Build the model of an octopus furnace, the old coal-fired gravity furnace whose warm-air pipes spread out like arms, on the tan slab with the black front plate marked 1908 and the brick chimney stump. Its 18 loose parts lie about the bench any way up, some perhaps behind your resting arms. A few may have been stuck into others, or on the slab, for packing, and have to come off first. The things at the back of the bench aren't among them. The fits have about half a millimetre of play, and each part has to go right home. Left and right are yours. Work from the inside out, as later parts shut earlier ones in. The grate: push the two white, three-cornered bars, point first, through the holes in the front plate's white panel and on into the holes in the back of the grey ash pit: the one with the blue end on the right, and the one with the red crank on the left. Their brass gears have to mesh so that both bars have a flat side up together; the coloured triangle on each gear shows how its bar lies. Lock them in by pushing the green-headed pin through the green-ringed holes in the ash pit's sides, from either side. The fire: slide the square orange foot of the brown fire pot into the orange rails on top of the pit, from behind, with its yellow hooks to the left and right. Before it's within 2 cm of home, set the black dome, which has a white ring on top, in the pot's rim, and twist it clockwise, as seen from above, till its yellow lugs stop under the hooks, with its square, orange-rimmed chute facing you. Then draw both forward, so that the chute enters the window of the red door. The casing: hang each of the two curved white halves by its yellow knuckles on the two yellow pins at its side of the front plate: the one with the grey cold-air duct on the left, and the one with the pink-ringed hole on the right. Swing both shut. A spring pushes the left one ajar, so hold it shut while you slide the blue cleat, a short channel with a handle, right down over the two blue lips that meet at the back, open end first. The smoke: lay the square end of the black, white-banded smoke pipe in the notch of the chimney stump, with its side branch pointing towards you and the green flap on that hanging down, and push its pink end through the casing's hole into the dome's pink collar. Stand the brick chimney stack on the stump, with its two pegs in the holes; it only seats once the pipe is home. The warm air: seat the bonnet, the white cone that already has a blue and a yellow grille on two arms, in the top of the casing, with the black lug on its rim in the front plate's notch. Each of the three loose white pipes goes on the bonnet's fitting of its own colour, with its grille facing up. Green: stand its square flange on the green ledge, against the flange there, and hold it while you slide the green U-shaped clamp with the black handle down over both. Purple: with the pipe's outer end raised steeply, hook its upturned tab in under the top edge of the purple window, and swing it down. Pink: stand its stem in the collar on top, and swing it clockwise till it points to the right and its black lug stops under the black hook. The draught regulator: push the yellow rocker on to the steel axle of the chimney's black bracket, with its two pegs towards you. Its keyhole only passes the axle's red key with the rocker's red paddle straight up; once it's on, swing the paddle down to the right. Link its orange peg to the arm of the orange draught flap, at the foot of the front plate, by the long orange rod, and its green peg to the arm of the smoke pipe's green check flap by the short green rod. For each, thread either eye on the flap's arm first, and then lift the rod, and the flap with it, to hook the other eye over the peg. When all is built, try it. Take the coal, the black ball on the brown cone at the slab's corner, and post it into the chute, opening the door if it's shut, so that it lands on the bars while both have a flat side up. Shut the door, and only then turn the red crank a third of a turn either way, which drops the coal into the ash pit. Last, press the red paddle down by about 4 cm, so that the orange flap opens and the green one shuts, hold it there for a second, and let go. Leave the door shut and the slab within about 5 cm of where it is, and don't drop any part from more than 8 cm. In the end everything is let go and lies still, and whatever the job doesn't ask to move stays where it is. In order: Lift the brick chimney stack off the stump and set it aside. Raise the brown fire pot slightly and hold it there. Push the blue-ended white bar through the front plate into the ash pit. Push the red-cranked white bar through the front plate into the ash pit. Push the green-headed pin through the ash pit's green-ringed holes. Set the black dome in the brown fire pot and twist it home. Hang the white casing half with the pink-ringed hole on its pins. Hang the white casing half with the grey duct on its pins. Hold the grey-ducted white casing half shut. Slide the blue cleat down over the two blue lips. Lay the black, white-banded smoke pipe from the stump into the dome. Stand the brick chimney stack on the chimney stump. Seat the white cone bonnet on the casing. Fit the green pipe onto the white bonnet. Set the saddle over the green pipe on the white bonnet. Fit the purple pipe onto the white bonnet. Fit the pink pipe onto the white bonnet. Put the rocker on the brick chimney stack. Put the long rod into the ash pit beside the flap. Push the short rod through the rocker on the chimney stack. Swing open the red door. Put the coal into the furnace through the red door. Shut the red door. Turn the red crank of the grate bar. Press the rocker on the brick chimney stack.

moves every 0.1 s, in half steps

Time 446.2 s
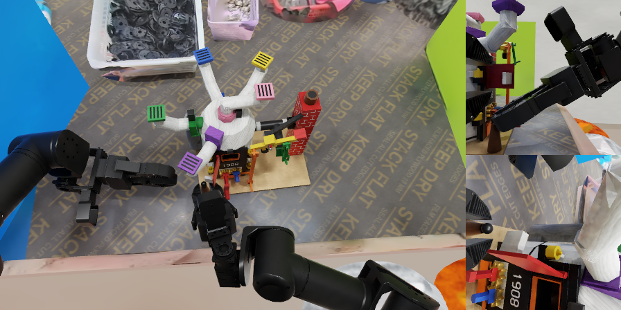C566 R487704324475550583596500529017e582680247 L473685324600500493500600500031e403637272

R500500498500500500478
R502502498500500500488
R502502498500500500488
R502502498500500498488
R502492498
R502484498
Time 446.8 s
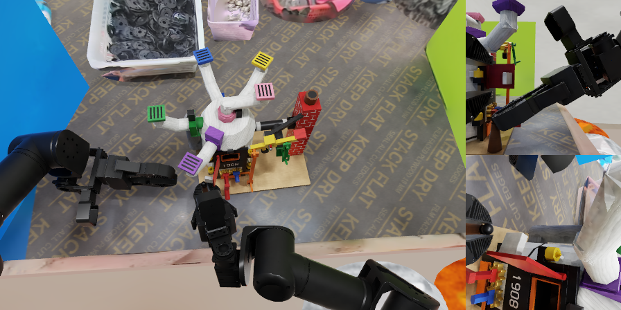C566 R487703324475551582595499530013e582680247 L473685324600500493500600500031e403637272

R500476500
R498468502
R498470504
R498486504
